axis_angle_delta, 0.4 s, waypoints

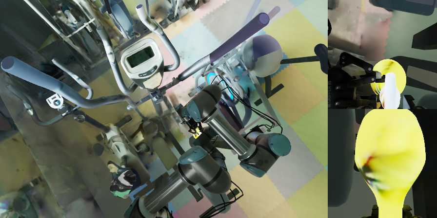R 225 -208 606, -94 -11 -31, 12 -99 0, 31. L 226 -212 692, 0 0 -100, -99 -15 0, 37. Camera 366 86 2074, 15 -11 -98, -58 -81 0

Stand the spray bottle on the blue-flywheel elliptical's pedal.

right position: 0.0 0.0 0.0; rotation: -0.48 0.56 -0.68 0.2; gripper: 0.0
left position: -0.2 0.7 0.6; rotation: -0.99 -0.16 0.00 5.3; gripper: 3.8
